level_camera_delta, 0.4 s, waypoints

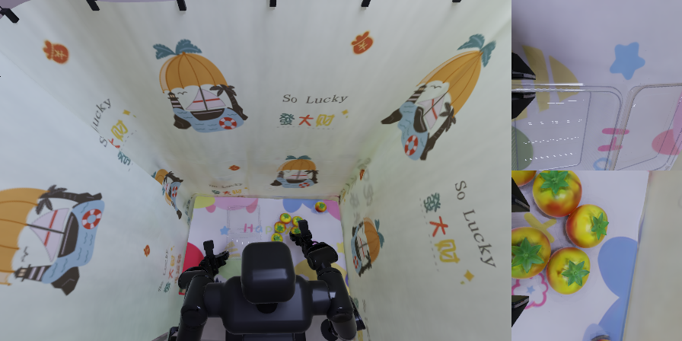R 226 1355 257, -8 83 55, 99 0 15, 81. L -206 1402 140, 35 82 44, 91 -41 5, 12. Camera 1454, -2 90 44, 100 2 0

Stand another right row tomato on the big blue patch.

R497564513499500500499 L501500500500499499491
